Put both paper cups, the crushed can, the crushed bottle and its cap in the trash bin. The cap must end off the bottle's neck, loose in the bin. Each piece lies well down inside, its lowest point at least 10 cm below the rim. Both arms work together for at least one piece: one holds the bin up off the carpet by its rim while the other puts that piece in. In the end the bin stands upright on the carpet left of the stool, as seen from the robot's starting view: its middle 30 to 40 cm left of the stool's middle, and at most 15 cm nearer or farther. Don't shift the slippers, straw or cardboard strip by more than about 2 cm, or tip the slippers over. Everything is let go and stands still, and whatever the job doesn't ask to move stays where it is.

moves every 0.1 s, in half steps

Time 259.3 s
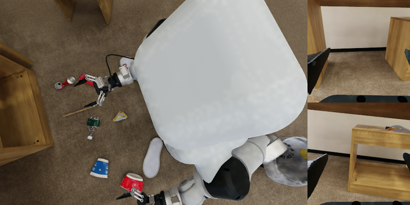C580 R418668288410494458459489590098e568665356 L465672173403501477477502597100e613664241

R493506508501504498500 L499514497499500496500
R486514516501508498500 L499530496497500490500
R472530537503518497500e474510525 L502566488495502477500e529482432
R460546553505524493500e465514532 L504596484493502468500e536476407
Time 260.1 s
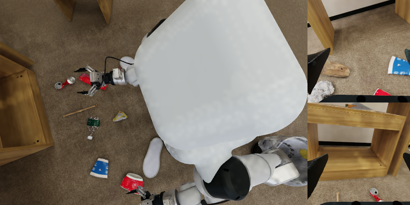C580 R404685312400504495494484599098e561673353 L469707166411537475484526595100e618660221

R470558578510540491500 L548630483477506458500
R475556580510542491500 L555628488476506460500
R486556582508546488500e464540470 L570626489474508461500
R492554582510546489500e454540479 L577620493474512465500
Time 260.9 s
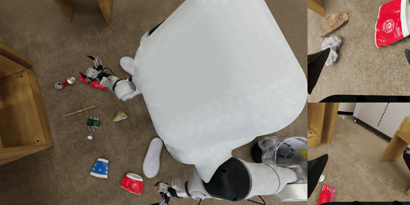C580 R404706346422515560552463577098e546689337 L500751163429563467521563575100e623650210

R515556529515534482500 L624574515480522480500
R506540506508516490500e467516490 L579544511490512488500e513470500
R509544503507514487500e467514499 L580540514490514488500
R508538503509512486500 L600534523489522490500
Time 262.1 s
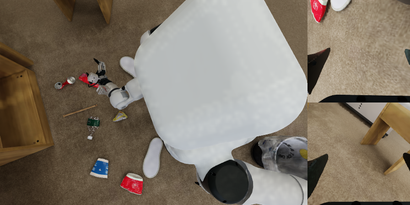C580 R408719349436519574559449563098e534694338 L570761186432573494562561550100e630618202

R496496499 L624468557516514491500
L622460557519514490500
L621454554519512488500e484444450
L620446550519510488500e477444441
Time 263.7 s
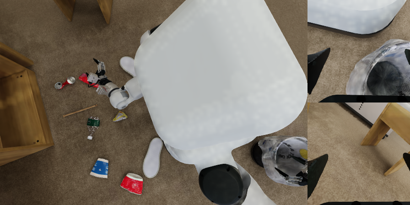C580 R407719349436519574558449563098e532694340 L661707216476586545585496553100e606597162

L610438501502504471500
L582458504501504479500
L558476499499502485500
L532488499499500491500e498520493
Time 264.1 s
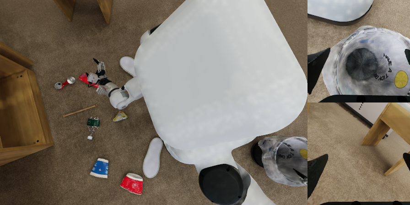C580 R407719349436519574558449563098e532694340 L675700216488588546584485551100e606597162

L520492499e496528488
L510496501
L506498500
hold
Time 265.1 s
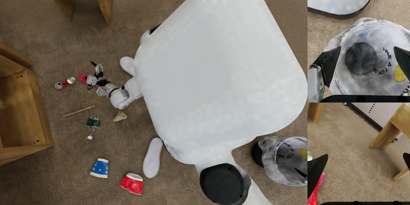C580 R402722343427521565549450571098e531693344 L676704212491590542585485551075e604602159

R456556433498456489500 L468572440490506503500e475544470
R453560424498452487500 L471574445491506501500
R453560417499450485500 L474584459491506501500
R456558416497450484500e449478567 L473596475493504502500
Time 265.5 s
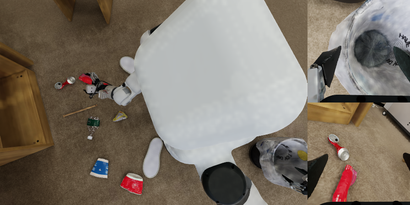C580 R392734326412531536516450585098e525689356 L672720202493593537587488548074e602608156

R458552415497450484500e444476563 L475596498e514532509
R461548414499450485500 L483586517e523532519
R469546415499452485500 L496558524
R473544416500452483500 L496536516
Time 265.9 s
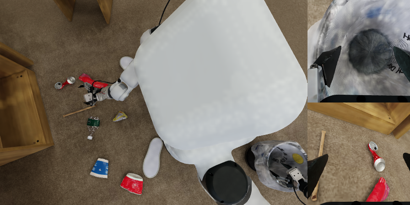C580 R386743309409541505483452586098e515685366 L669734204492593536587489548074e605613159

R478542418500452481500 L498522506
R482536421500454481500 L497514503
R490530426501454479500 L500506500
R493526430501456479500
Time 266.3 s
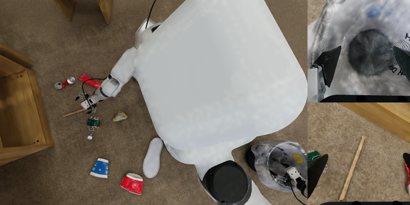C580 R384752288423556470443460572098e498680373 L669737205492593535587489548074e606614160

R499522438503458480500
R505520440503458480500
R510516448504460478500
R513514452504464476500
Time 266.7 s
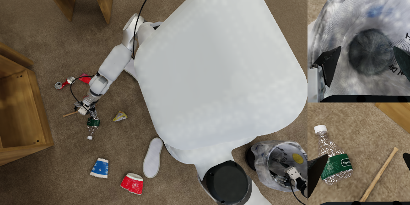C580 R387756275446567450418471550098e484675374 L669737205492593535587490548074e606614160

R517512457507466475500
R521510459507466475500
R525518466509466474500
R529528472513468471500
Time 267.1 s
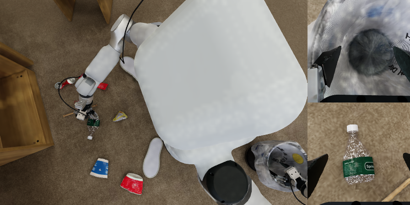C580 R394760266475579443404488525098e471672370 L669737205492593535587490548074e606614160

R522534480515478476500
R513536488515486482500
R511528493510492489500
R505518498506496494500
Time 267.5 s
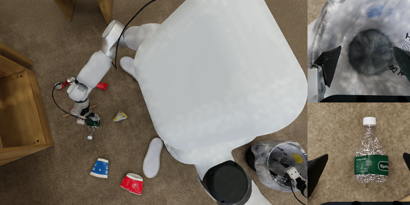C580 R398765264490585448401497515098e463672363 L669737205492593535587490548074e606614160

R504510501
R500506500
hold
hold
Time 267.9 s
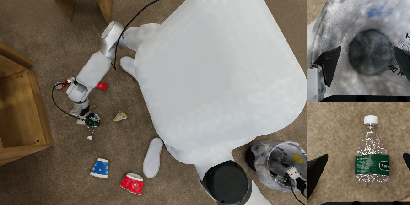C580 R398766264491586449401498514098e462672362 L669737205492593535587490548074e606614160

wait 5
R498508506 L501490496
R497514509504500499500 L500480494
R491534518510500497500 L504452482
R486546521512500496500 L506432477
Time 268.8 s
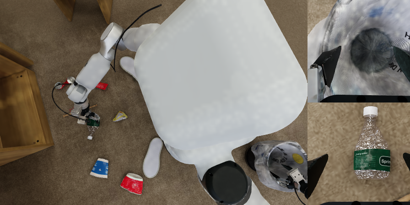C580 R397771266492588453401499514098e461673360 L669731202491593535587490548074e603612157

R480564531516500497500 L494424464
R477574534520500497500 L476428455
R482576519516500497500 L453482460501498498500
R487570502509500499500 L440532477501496498500
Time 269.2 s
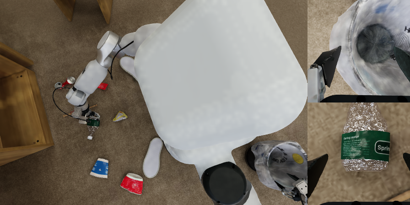C580 R393785271494593464401499513098e457675351 L663723193493593535587489549074e594610150

R496554494 L449566505
R496538492 L473578522
R494526492 L489558526e524520517
R496522492 L492536510e514518509
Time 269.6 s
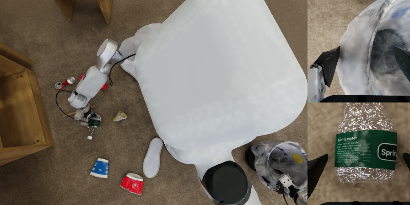C580 R392793270494593465401499514098e456677344 L657736197491593535586490550074e596613151

R498514493 L502518505
R499510496 L504510506
R499504497 L502504501
hold
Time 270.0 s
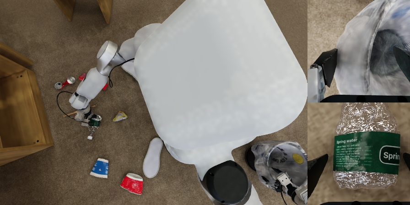C580 R392795269494593465401499514098e456678342 L658738198491593535586489550074e597614152

hold
hold
R498500499500500500469 L501500498500500500460
R498500499500500500469 L501500498500500500460
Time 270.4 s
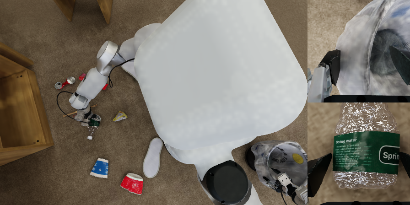C580 R392795269494593465401499514087e456678342 L658738197491593535586489550055e597614152

R500500500500500500478 L500500500500500500460
R500500500498500499484 L500500500500500500460
R500500500498500499484 L500500500500500500465
R500500500500500500484 L500500500500500500478
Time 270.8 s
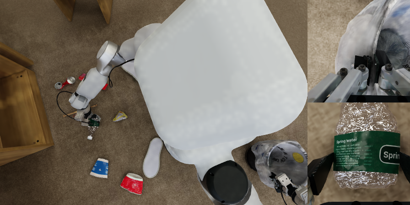C580 R392795269494593464401499513084e456678342 L658738197492593535586489550006e597614152

L499500502500500500494
L497500501500498500495
L497500501500498500495
R501484503 L497492501
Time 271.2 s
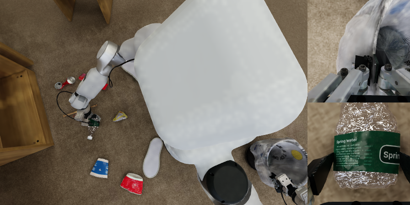C580 R392794269494593465401499513084e456677343 L658738197491593535586489550006e596614151

R501468503 L499482502
R505438510 L501462498
R511416517 L506444496
R510426514 L510438489
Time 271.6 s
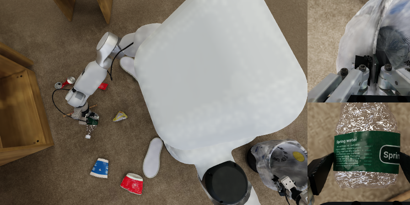C580 R393782272494594465401499514084e456674351 L657731194490594534586491551006e593612149

R507448509 L512440483
R508478503 L511456487
R504492501 L510470495
R504500501 L506484502
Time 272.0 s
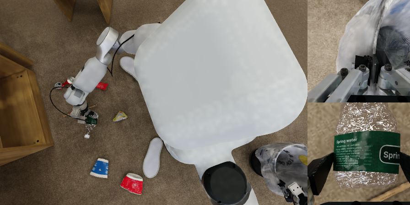C580 R394778272494593465401499513084e457672355 L658724191490594534586491550006e589611147

L505490504
L504494506
L504494506
L504494506
L504494506
L504494506
L504494506
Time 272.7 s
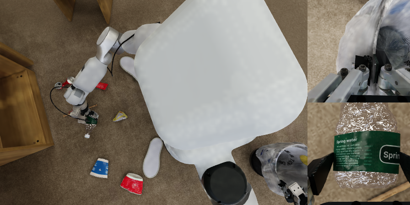C580 R394778272494593465401499514084e457672356 L658724192491593534586490550006e589611147

L503496503
hold
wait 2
L488500498502502501495
L475500493
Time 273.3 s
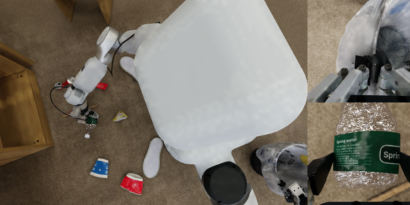C580 R394778272494593465401499513084e457672356 L657723191491593535586489550006e586612145

L442500477504506501495
L418498468504510501495
L394492458502514501495
L384482463503512499495
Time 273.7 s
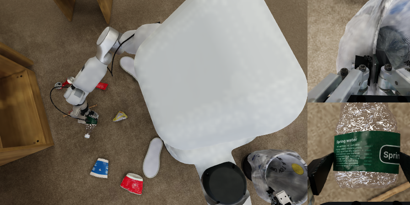C580 R394778272494593465401499513084e457672356 L639722183494593537590489543006e566614138

L379476469503512497495
L378476473501512496495e347490488
L378480480501514498495e355472501
L372486478498512499495
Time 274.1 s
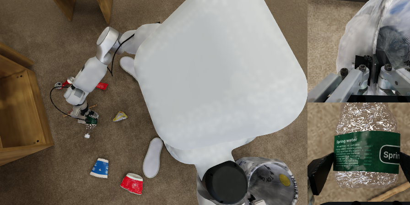C580 R394778272494593465401499513084e457672356 L614719176499592538593487533006e534614136

L371494481497514501495
L369496485497514501495
L372498490500516500495
L369498491499516502495e380450561
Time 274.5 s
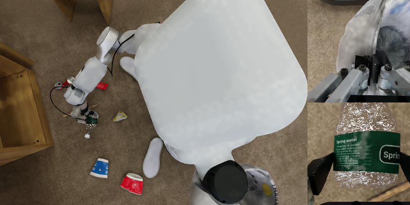C580 R394778272494593465401499513084e457672356 L587718172504593536597487522006e505609145

L365502492499516502495e390440571
L363502491499516502495
L363502491499518504495
L367502491499516502495
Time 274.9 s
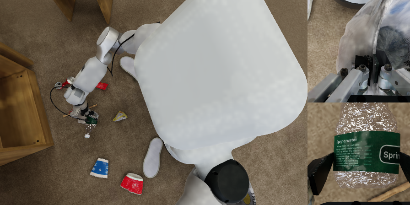C580 R394778272494593465401499513084e457672356 L560718169508594535599488511006e484598162

L368500489499514502495e439438588
L367500486499514504495e461428579
L362500482499510504495
L361502480499508504495
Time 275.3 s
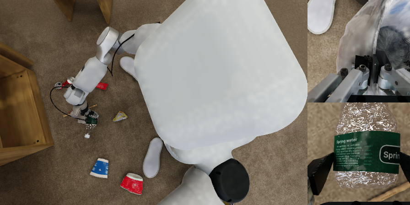C580 R394778272494593465401499513084e457672356 L537717167510594533599488506006e474589178

L363500485499506504495e590346481
L343496493499500508495e600366470
L333494504500496511495e567416490
L340494508500492511495
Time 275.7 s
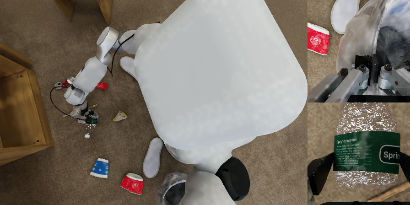C580 R394778272494593465401499513084e457672356 L508717165508594532599489508006e488565176

L358494521500488506495
L361494531501486504495e500484519
L369494546503482503495e513482505
L368494555504478506495
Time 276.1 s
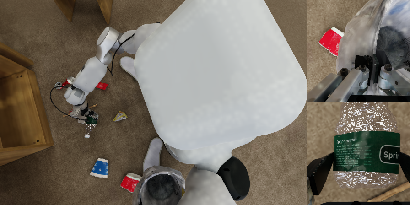C580 R394778272494593465401499513084e457672356 L481716172502594534597490521006e488563180

L374494567502474505495
L383496573502472501495e523490483
L391498584504472499495e535492462
L380492591507468505495
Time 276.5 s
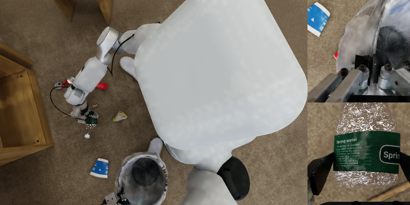C580 R394778272494593465401499513084e457672356 L459716186495594535590489543006e490562178

L383492594505468504495
L393498591501466503495e501512485
L397504593501464503495e502524471
L394502600505462504495
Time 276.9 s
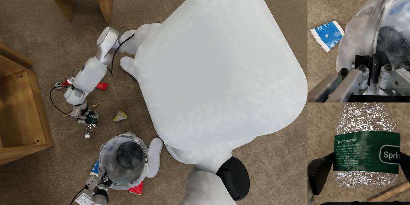C580 R394778272494593465401499513084e457672356 L440717201486594532577490563006e489564177

L405524593503460503495
L415546582503458503495e464570481
L456566550503466499495e478584456
L483568524504472499495
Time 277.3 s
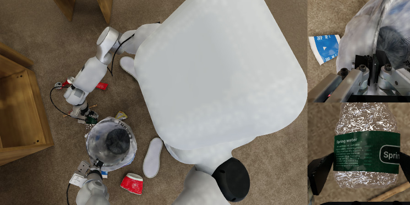C580 R394778272494593465401499513084e457672356 L426729215476593527554490584006e482578174

L497552503502480501495
L500532500502488501495
L496518499499492502495e508530473
L496514499499494502495e511530470
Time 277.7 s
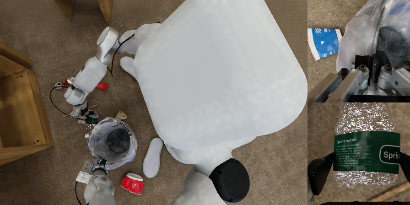C580 R394778272494593465401499513084e457672356 L427737214474593524547490588006e480586171

L497506503
L492500504502496501495
L491498501
L491496501
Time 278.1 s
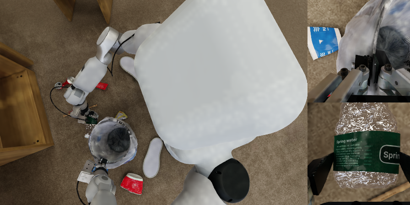C580 R394778272494593465401499513084e457672356 L427738215474593525545489588006e481588169

L494496500
L494496500
L494496500
L494496500
L494496500
L494496500
L496496501
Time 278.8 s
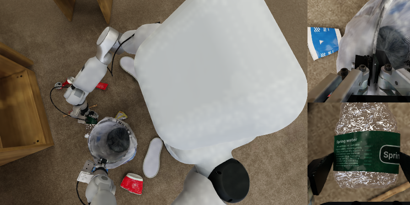C580 R394778272494593465401499513084e457672356 L427738215474593525545489589006e481589169

L496496501
hold
hold
hold
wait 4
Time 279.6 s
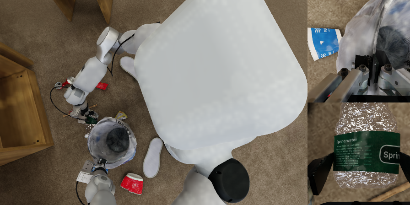C580 R394778272494593465401499513084e457672356 L426738215473593525545489589006e481588169

L500500500500500500540
L500500500500500500540
L502502501500500500540
L503502499500500500540
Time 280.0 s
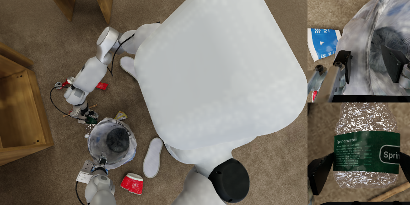C580 R394778272494593465401499513084e457672356 L426738215473593525545489589042e481588169

L503502499500500500528
L503502499500500500516
L503502499500500500506
hold
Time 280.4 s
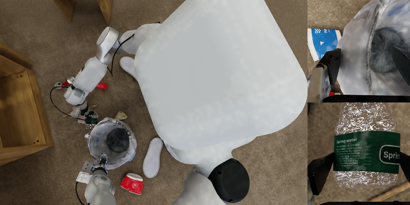C580 R394778272494593465401499513084e457672356 L426737215473593525545489589067e481588168

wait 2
R498490495496496501490 L505490498
R495480490493492502490 L508476494
R491448478483484505490 L516444485
R490420462474476508490 L527422478
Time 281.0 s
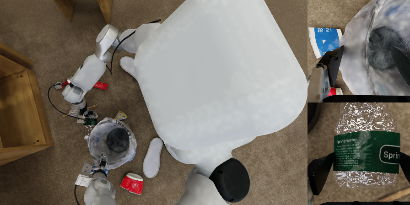C580 R394771269497589456400499504084e456670358 L428730213473593525545489589067e486582166

R488394457473470510490 L530404477496512511500e579430464
R492378452473468511490 L533398480494524521500e594430462
R495368447472468513490 L531416492493530525500
R504370453474466512490 L521434501491536531500
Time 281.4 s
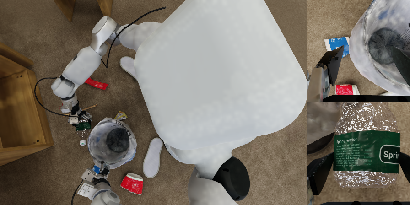C580 R395747259504579439402490481084e454664363 L432711209462589527562503579067e502569161

R520374450474462512490 L520446505491536531500
R531374449476462513490 L518450504492534529500
R546388455478462513490 L514452507492534529500e550482484
R554396456480460514490e496494501 L514454509492534529500e550488484
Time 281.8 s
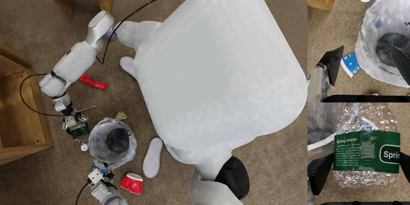C580 R403724250517569429412477457084e452660365 L435700211451580533578524558067e512563159

R546426467486470510490e497500497 L512456513492532527500
R531446473488480509490 L510456514492532527500
R520470486494488504490 L509456516494534530500
R509482493497494503490 L509458516494534528500
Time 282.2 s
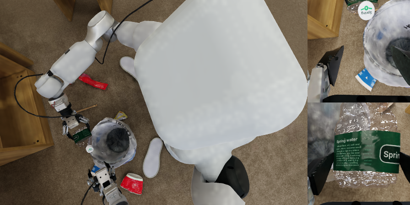C580 R409715246523565428420471448084e451660364 L437690215444571543583544535067e519561157

R501490496 L505466523492534527500
R501496498 L496468530492536529500e514512486
L486488533495528520500e493524485
L471504532497518514500
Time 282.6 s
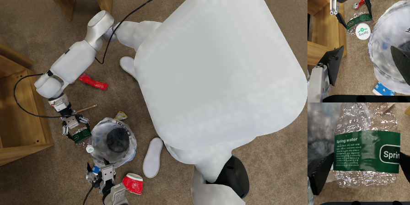C580 R409714246523565428420470447084e451660365 L436686222444564553580558514067e521563155

L477506524499512510500
L487504512499506504500
L490500503
L493498502
